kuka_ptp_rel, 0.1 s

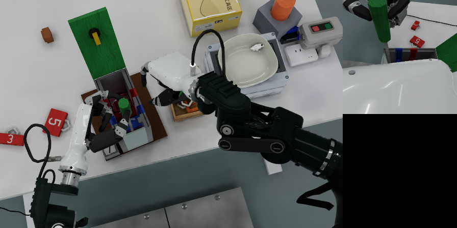R joints 52 -20 33 84 -83 14 -30, 470 -43 243, -9 76 -65, 99 13 2, 35, tips -27 122 160, -32 178 178, -33 125 126, -53 131 115, -72 137 105. L joints -21 17 -47 -102 74 24 15, 435 9 301, 19 -97 12, 98 20 6, 20, tips 29 121 194, 31 178 204, 39 130 153, 60 135 147, 81 139 140. Camera 155 -14 1118, 28 -7 -96, -25 -97 0

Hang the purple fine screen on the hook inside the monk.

R: GRIP(38.7)
L: PTP_REL {A1 -1.66, A2 0.59, A3 -1.14, A4 -2.70, A5 -0.33, A6 -0.21, A7 3.87}
L: GRIP(0.0)
